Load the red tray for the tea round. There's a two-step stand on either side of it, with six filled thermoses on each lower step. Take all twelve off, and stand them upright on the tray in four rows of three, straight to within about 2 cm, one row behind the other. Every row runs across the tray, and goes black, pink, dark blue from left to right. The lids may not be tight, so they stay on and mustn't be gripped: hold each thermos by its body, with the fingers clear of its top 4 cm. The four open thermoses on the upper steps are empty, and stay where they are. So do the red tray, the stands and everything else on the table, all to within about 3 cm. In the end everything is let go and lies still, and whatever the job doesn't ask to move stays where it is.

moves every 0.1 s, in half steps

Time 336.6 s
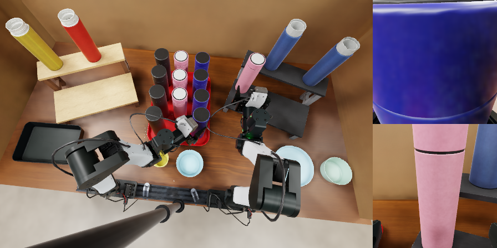C570 R570667348514509599599500486092 L521678315580510559560499420064

hold
hold
hold
R499500508 L500508500
R502500516 L500514500
R507500539 L500522498
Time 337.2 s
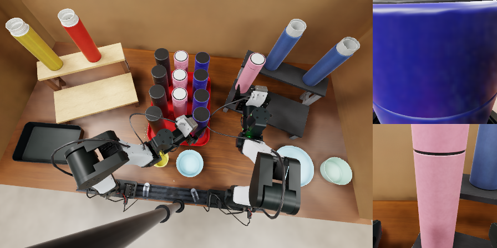C570 R571667350514509599599500486092 L521677316580508560560499420064

R511500555 L500534498
R514500573 L498548498497500504490
R514500579 L497554496495500507490
R512500575 L497552496495500509490
R509500567 L495552495495500509490
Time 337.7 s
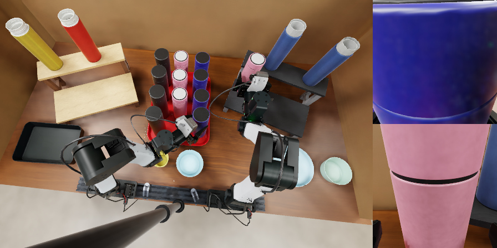C570 R574667366514509599599500486092 L521678316580505560560499420064

R505500550 L495548495495500509490
R500500534 L493546495495500509490
R496502517 L493544495493500509490
R495502507 L493542495495500509490
R494504503 L493542495495500509490
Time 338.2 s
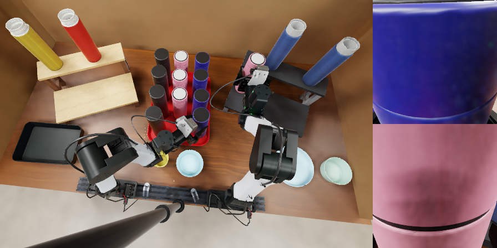C570 R575667371514509599599500486092 L522679316580505560560499420064

R494502503 L493542495495500509490
R494502503 L493536493495502509490
R494502503 L493524493497500506490
R494504501 L495514495
R496502501 L498508498
